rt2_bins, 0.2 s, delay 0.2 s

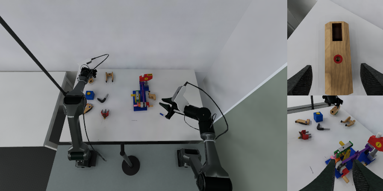R 236 -147 288, 52 74 -43, 84 -53 10, 26. L 566 378 73, 46 32 -83, 57 -82 0, 66. Camera -120 -36 980, 50 -1 -87, 0 -100 1

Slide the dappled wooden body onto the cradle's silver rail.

0 128 128 128 128 128 128 184 128 128 128 128 128 128 75
